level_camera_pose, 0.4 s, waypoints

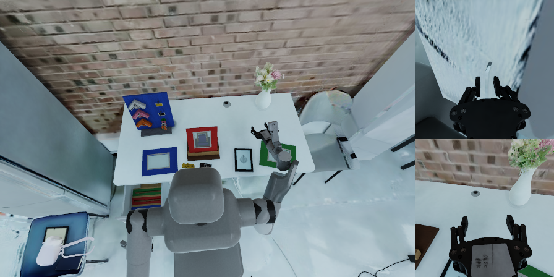R 271 1000 607, -28 28 92, 96 -1 29, 70. L -394 1421 158, -7 46 88, -4 -89 46, 24. Camera 1220, -1 88 47, 100 1 0
R568750402472528592596499529070 L402855290493546588496411546024

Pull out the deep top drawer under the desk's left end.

L402855286494547588497412546026
